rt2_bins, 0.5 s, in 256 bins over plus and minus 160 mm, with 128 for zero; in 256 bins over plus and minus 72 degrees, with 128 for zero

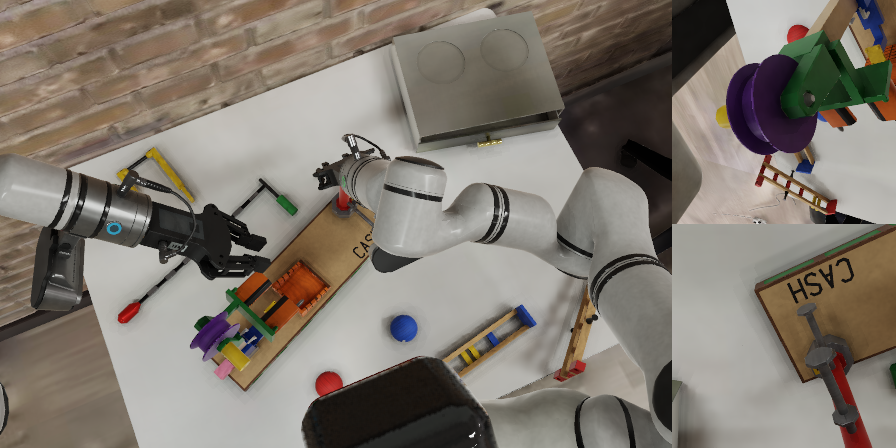R 420 -105 135, 49 2 -87, -3 100 0, 25. L 306 46 281, -39 -67 -63, 91 -15 -39, 24. Camera 116 27 990, 25 -11 -96, -39 -92 0

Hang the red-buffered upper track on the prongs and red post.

0 166 74 131 121 147 142 151 128 128 128 128 128 128 156
